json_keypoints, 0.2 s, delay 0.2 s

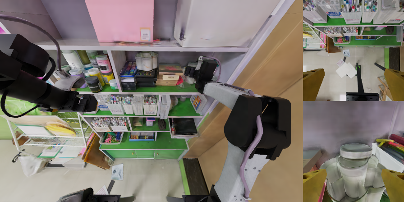R 633 -301 379, 98 -19 -3, -19 -98 0, 88. L 272 286 364, 46 1 -89, 1 -100 0, 94. Camera 42 7 610, 74 0 -67, 0 -100 1
{"right": {"points": [515.0, -278.2, 382.6, 643.0, -248.1, 379.0, 622.6, -353.9, 378.9]}, "left": {"points": [217.1, 285.0, 470.9, 272.9, 229.2, 364.0, 271.5, 343.2, 364.5]}}

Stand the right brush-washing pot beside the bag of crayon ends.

{"right": {"points": [542.3, -283.2, 387.2, 670.2, -253.0, 381.1, 649.8, -358.7, 381.2]}, "left": {"points": [217.2, 285.0, 471.0, 273.1, 229.2, 364.2, 271.8, 343.2, 364.7]}}
